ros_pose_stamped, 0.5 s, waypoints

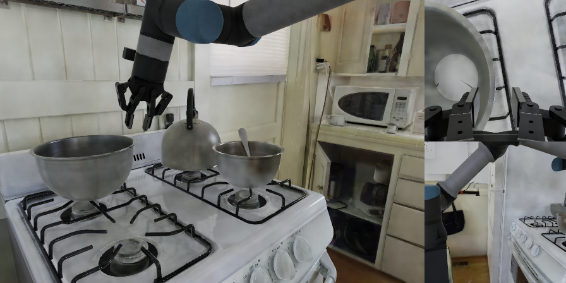R 856 -108 210, 29 8 -96, -46 -86 -21, 32. Camera 392 366 315, 47 -85 -23, -88 -48 0
pose: {position: {x: 0.8562, y: -0.1077, z: 0.2100}, orientation: {x: -0.957, y: 0.250, z: -0.130, w: 0.074}}
gripper: {position: 0.0319}

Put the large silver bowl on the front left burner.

pose: {position: {x: 0.8745, y: -0.1004, z: 0.1607}, orientation: {x: -0.956, y: 0.254, z: -0.127, w: 0.080}}
gripper: {position: 0.0324}
